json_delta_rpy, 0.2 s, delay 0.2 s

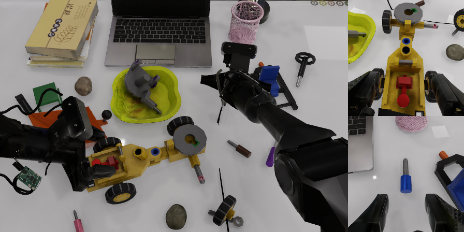R 579 -195 39, 70 -12 -70, -17 -99 0, 44. L 335 98 116, 24 -68 -70, -95 -33 0, 64. Camera 6 -37 726, 56 -1 -83, -1 -100 0

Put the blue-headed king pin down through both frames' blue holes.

{"right": {"position": {"x": 8.8, "y": 0.1, "z": -10.4}, "rotation": {"roll": -0.2, "pitch": -0.5, "yaw": 0.3}}, "left": {"grip": 0.71}}
